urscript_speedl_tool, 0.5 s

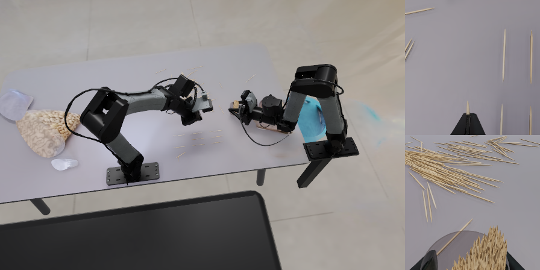R 137 999 731, -83 26 49, 50 0 86, 37. L -11 962 650, 54 83 17, 21 6 -98, 1. Camera 1037, 0 86 51, 100 0 0

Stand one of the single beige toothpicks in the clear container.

speedl(in_tool([0.000, 0.000, 0.000, 0.00, 0.00, 0.00]), a=5) # right
rq_move(181) # right
speedl(in_tool([0.110, -0.047, 0.020, 0.06, 0.70, -0.06]), a=5) # left
rq_move(255) # left
